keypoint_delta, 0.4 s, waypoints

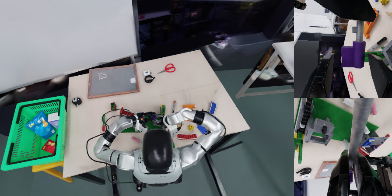R 45 907 369, -44 87 20, -79 -27 -54, 8. L 14 901 412, 91 25 32, -17 95 -25, 43. Camera 1095, -2 86 51, 100 2 0

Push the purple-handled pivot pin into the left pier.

R500500500494498497506502505 L502500500507461511493543489
